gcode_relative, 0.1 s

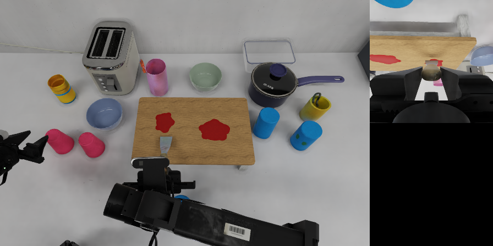R 222 57 186, 70 0 -71, -1 100 -1, 28. L 318 422 197, 84 -23 -49, 26 97 -1, 55. Camera 43 -12 789, 47 1 -88, 1 -100 -1

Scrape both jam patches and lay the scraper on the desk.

T1 G91 G1 X-0.4 Y-0.3 Z-9.7 A-0.2 B0.2 C0.0 S0.0
T2 G91 G1 X0.0 Y0.0 Z0.0 A0.0 B0.0 C0.0 S56.2
